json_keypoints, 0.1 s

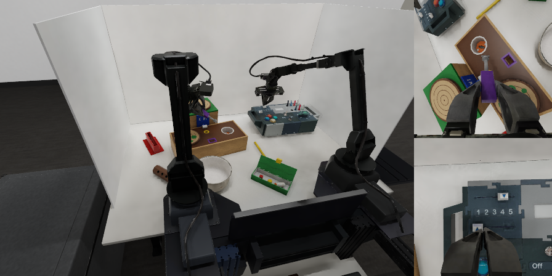R 539 -214 146, 33 0 -94, -6 -100 -2, 0. L 384 177 228, 14 -51 -85, -81 44 -40, 23. Camera -402 323 664, 79 -17 -59, -21 -98 0
{"right": {"points": [499.6, -213.5, 259.3, 539.7, -203.9, 146.2, 538.6, -223.8, 145.9]}, "left": {"points": [366.6, 238.0, 330.1, 366.5, 186.5, 219.6, 401.4, 167.7, 236.7]}}

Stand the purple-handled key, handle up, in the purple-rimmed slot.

{"right": {"points": [502.6, -231.3, 263.9, 543.9, -224.0, 151.1, 542.2, -243.9, 150.9]}, "left": {"points": [337.8, 220.1, 338.0, 349.9, 176.2, 226.5, 364.3, 164.6, 234.5]}}
